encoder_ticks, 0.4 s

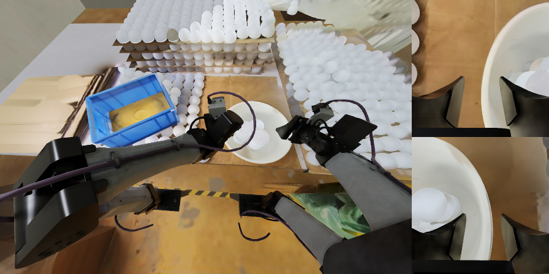R joints -32 73 34 -2 -33 -9, 311 -322 98, 83 13 -55, -1 -97 -24, 54. L joints -50 92 51 0 -34 -42, 318 -40 102, 83 -14 -54, 0 -97 24, 54. Camera 56 6 564, 40 4 -91, 6 -100 -2
1682,2874,2435,2021,1668,1950,54,1474,3094,2632,2048,1663,1572,54

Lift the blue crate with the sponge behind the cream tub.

1678,2861,2455,1990,1660,1948,55,1472,3077,2644,2017,1663,1570,55
